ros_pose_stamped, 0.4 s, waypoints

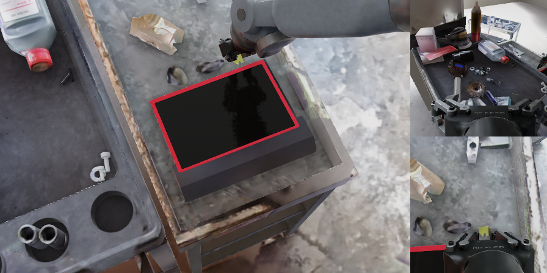R 576 -133 -165, 24 3 -97, 16 -99 1, 19. L 291 455 174, 73 -33 -59, -38 -92 5, 102. Camera 79 25 865, 31 -6 -95, -18 -98 0
right_pose: {position: {x: 0.5765, y: -0.1331, z: -0.1647}, orientation: {x: -0.989, y: -0.078, z: -0.122, w: 0.006}}
right_gripper: {position: 0.0193}
left_pose: {position: {x: 0.2915, y: 0.4554, z: 0.1742}, orientation: {x: 0.878, y: -0.162, z: 0.437, w: 0.108}}
left_gripper: {position: 0.1018}

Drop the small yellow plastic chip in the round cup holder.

right_pose: {position: {x: 0.5763, y: -0.1243, z: -0.1217}, orientation: {x: -0.987, y: -0.093, z: -0.131, w: 0.011}}
right_gripper: {position: 0.0000}
